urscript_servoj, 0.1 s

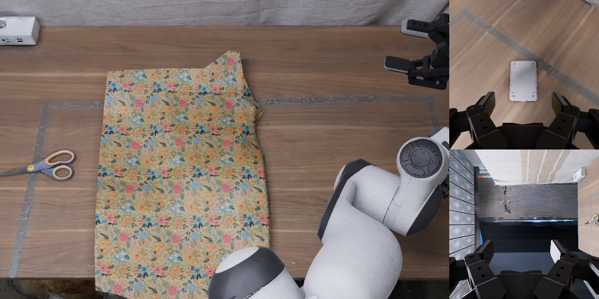R joints -43 -5 13 -121 84 76 -72, 521 -240 537, 25 97 0, -1 1 -100, 75. L joints -72 59 24 -73 -40 156 -23, 504 -438 94, 29 -40 -87, -81 -59 0, 75. Camera 35 32 1146, 46 -1 -89, -1 -100 0
servoj([-0.7500, -0.0866, 0.2210, -2.1131, 1.4691, 1.3205, -1.2505]) # right
rq_move(30) # right
servoj([-1.2548, 1.0371, 0.4198, -1.2783, -0.6927, 2.7254, -0.3991]) # left
rq_move(31) # left

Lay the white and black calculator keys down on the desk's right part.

halt
